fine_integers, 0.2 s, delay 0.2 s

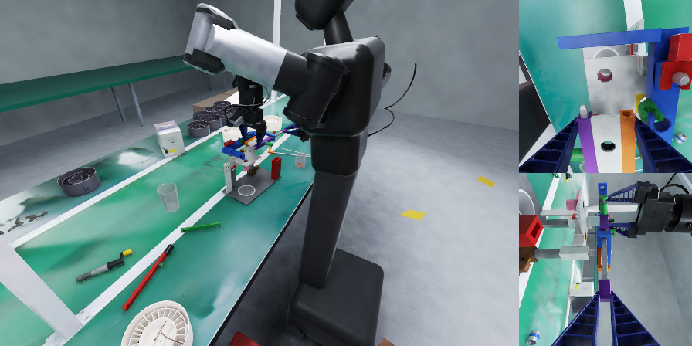R 218 -150 212, 62 78 2, -1 -1 100, 14. L 277 63 221, -1 9 -100, 98 -18 -2, 65. Camera -163 769 644, 41 -72 -56, -87 -50 0
21768,-14952,21214,6272,18195,18452,1397,27662,6282,22119,-23615,-19571,-821,6471

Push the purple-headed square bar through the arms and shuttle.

21872,-14161,21133,6260,18180,18650,0,27793,6495,22035,-24016,-19103,-750,2259
